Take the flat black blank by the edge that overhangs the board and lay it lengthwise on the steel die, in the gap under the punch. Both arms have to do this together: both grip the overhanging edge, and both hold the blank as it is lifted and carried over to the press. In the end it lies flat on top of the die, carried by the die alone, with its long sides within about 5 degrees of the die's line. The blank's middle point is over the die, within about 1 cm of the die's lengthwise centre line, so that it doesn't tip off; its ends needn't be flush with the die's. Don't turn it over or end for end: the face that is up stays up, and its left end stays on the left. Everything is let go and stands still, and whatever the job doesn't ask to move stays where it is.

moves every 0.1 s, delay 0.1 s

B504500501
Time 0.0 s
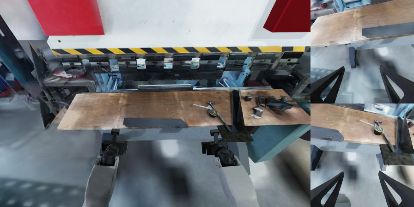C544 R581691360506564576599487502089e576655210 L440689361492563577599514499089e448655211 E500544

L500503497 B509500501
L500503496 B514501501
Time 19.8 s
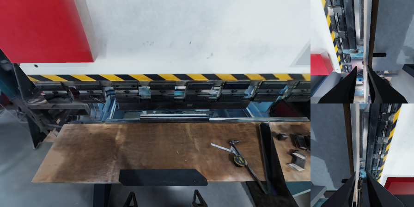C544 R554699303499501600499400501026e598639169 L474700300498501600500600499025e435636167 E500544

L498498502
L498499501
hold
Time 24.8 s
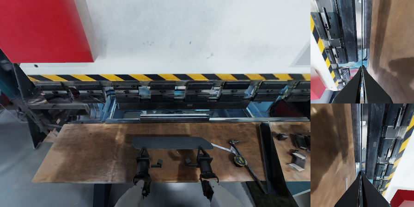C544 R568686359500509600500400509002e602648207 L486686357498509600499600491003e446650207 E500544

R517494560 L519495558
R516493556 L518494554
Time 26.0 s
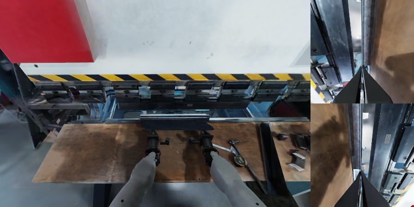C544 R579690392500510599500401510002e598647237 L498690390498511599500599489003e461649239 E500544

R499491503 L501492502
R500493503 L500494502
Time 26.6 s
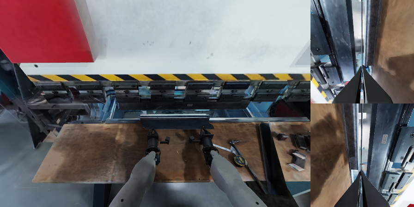C544 R579687393500508600500400508002e598647238 L498688390498509600500600491003e461649240 E500544

hold
R500500502 L500500502
R500500504 L500500504
R500500509 L500500509
R499500514 L499500513
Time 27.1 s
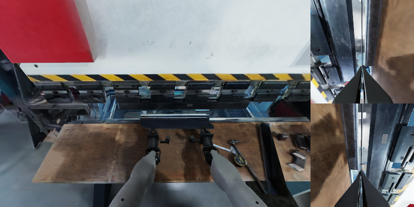C544 R580687394500508600500400508002e598647238 L498688391498509600500600491003e462649241 E500544

R499500519 L499501519
R499500522 L499500522
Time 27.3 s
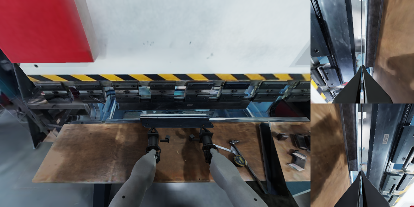C544 R579687396499508600500400508002e597646241 L498688394498509600500600491003e463648243 E500544

R500500525 L499500524
R499500526 L498500525
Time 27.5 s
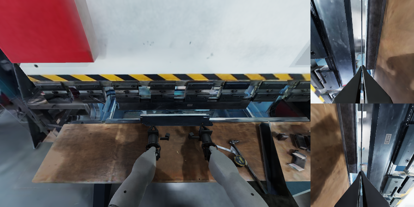C544 R579688400500508600500400508002e595646245 L498688398498509600500600491003e464647247 E500544

R499501526 L498502526
R500502525 L499502525
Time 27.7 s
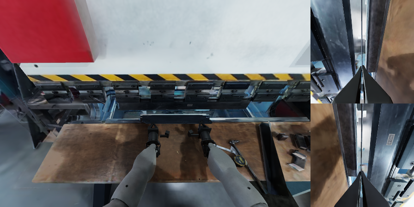C544 R579688405499508600500400508002e593644250 L497688403498509600500600491003e466645252 E500544

R500504523 L499504523
R500505521 L499505521
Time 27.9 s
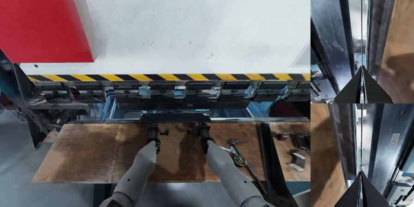C544 R579688410500508600500400508002e591643255 L498688407498509600500600491003e468643257 E500544

R500507516 L498508515
R500509511 L498510510
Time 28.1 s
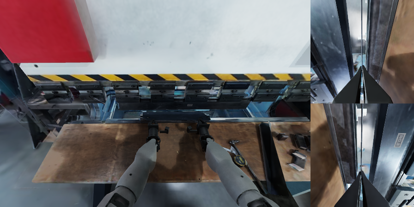C544 R579689413500508600500400507002e589641260 L497689411498508600499600492003e470641261 E500544

R500508506 L499509505
R500508502 L499509502
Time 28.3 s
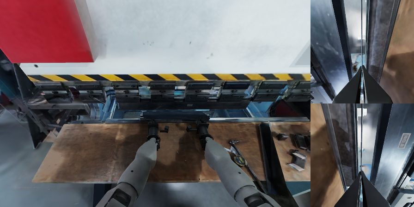C544 R579691415499507600500400507002e587640262 L497691413498508600499600492003e472640263 E500544

R500504500 L499505500
R500502500 L498503500e495499502
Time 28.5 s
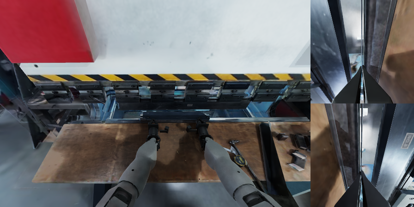C544 R579692415499508600500400508002e587640263 L497692413498509600500600491003e472639264 E500544

L498502500e495499502
L498501501
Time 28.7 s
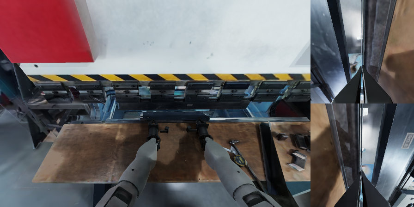C544 R579692415500508600500400508002e587640263 L498692413498509600500600491003e472639265 E500544

L498501500
L498501500
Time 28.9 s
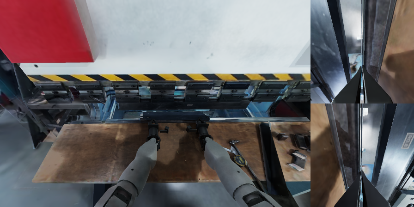C544 R579692415500508600500400508002e587640264 L498692413498509600500600491003e472639265 E500544

L498502500
L498501500
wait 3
R500500500499500500540 L501500500500500499540
R500500500499500500540 L501500500500500500540
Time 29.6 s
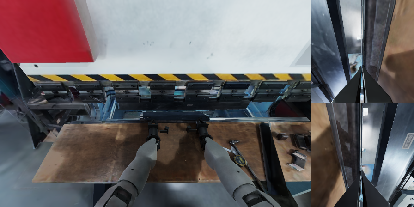C544 R579692415500508600500400508006e587640264 L498692413498509600500600491007e472639265 E500544

R500501500499500500540 L500501500500500500540
R500504499499500500524 L499504498499500500523
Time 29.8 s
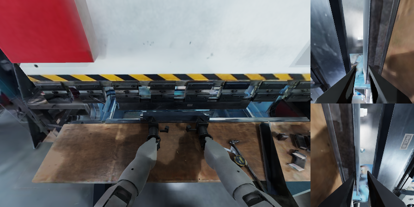C544 R579690416499507600500400507037e587640264 L498691414498507600500600493038e472639265 E500544

R501506498498500500512 L499506497499500499510
R500504498 L499505498
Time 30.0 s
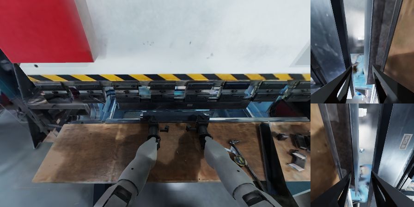C544 R579690416499506600500400506052e587640264 L498690414498507600500600493052e472639266 E500544

R501503498 L500503499
R500502499
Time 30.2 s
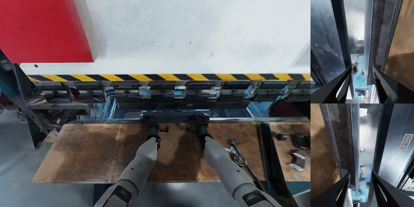C544 R579690416499507600500400507054e587640264 L498690414499507600500600493053e472639266 E500544

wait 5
R500500499 L500499499
R500501498 L500500498
R500501496 L500501496
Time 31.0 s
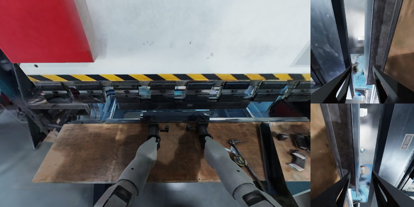C544 R578690416499508600500400508054e587640264 L498690414499507600500600493053e472639265 E500544

R500502494 L500500496
R500502491 L500501493
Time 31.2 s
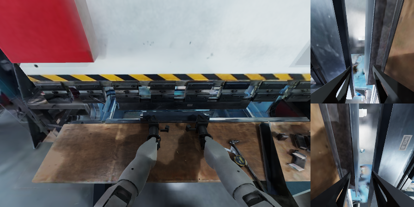C544 R578690416499507600500400507054e587640263 L499690414499506600501600494053e471639265 E500544

R502502490 L498502491
R503501487 L498502487
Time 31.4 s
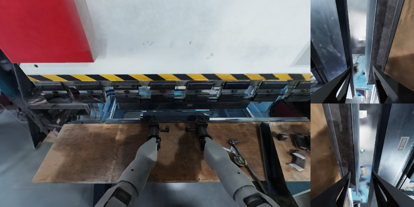C544 R577690414498507600500400507054e587641262 L499689412499506600501600494053e471640264 E500544

R504501484 L498502484
R504499478 L498500478
